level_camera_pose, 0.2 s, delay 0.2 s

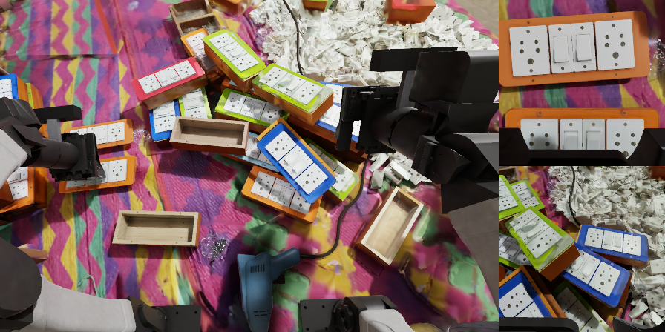R 207 394 225, -3 69 72, 100 -1 5, 72. L -386 574 202, -4 94 33, 99 -1 14, 40. Camera 613, 1 93 38, 100 -1 0
R552599306497569572600499505072 L404644301496594533599499514040

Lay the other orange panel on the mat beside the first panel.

R552599306498570572600499505072 L404644301498594533599497513050
